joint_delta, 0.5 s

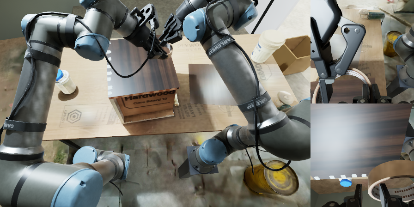R joints -61 -78 -81 -91 124 122, 386 -76 547, -3 61 -79, -100 -5 0, 27. L joints -103 -73 -84 -99 52 69, 311 -76 543, 3 -66 -75, -100 -5 1, 8. Camera -162 -15 1014, 48 -3 -88, -6 -100 0

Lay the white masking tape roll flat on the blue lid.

R420455667323525406522 L500500500500500500492
